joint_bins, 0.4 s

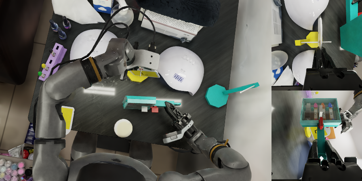R joints -44 -73 107 7 -31 -13 -70, 231 -150 88, 64 77 -7, 13 -2 99, 18. L joints -93 27 -77 25 -34 51 -63, 328 -19 128, 0 -35 -94, -100 -1 0, 3. Camera 146 30 859, 15 -9 -99, 17 -98 11

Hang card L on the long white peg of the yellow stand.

128 128 128 128 128 128 128 0 125 117 125 160 136 109 114 0
